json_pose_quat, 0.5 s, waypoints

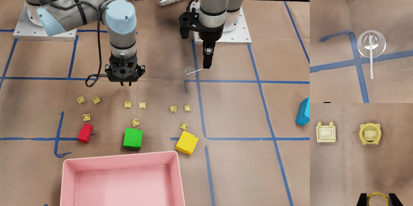R 352 -31 43, 0 0 -100, 0 -100 0, 24. L 294 255 113, 3 15 -99, -98 18 0, 88. Camera 866 16 804, -49 6 -87, 2 100 6
{"right": {"position": [0.352, -0.031, 0.043], "rotation": [0.001, -1.000, -0.001, 0.002], "gripper": 0.024}, "left": {"position": [0.294, 0.255, 0.113], "rotation": [0.061, -0.637, 0.767, 0.048], "gripper": 0.088}}

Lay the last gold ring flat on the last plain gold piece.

{"right": {"position": [0.413, 0.029, 0.036], "rotation": [0.002, -1.000, -0.001, 0.001], "gripper": 0.015}}
